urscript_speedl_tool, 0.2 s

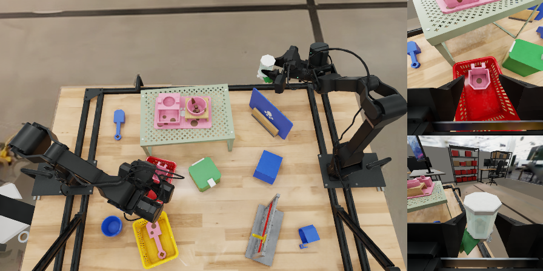R 221 860 684, -87 27 41, 43 1 90, 46. L -174 932 295, 31 70 64, 90 0 -44, 64. Camera 1020, -1 90 43, 100 2 0

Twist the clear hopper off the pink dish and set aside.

speedl(in_tool([-0.137, 0.028, -0.200, -0.47, 0.00, 0.11]), a=5) # right
rq_move(254) # right
speedl(in_tool([0.000, 0.000, 0.000, 0.00, 0.00, 0.00]), a=5) # left
rq_move(46) # left
